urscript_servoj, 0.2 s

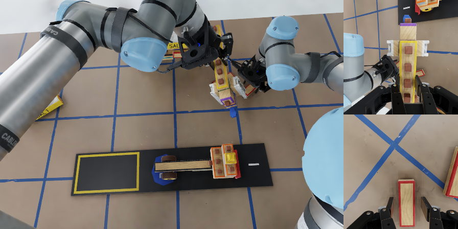R joints 83 -59 97 -130 -90 223, 642 -316 25, 1 0 -100, 76 65 1, 54. L joints -113 -118 -72 -67 64 -207, 584 -145 270, 0 -49 -87, -1 87 -49, 31. Camera 197 -27 807, 40 4 -92, -3 -100 -6
servoj([1.4518, -1.0259, 1.6956, -2.2674, -1.5651, 3.8927]) # right
rq_move(98) # right
servoj([-1.9698, -2.0601, -1.2614, -1.1737, 1.1127, -3.6071]) # left
rq_move(163) # left

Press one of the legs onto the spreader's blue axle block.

servoj([1.4518, -1.0184, 1.6987, -2.2775, -1.5652, 3.8933]) # right
rq_move(254) # left
